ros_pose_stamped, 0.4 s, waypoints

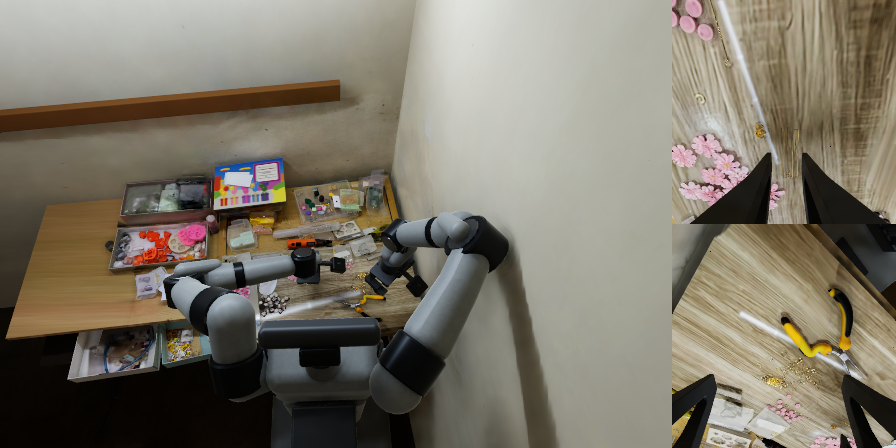R 297 -176 120, -2 0 -100, -71 70 1, 89. L 351 50 26, 1 -1 -100, -100 -1 -1, 20. Camera -188 -23 1191, 54 -1 -84, -2 -100 0
right_pose: {position: {x: 0.2971, y: -0.1758, z: 0.1196}, orientation: {x: 0.386, y: -0.923, z: -0.003, w: 0.012}}
right_gripper: {position: 0.0891}
left_pose: {position: {x: 0.3508, y: 0.0503, z: 0.0260}, orientation: {x: -0.710, y: 0.704, z: -0.008, w: 0.002}}
left_gripper: {position: 0.0204}

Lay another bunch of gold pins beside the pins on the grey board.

left_pose: {position: {x: 0.3845, y: 0.0653, z: 0.0462}, orientation: {x: -0.649, y: 0.761, z: 0.004, w: 0.030}}
left_gripper: {position: 0.0209}
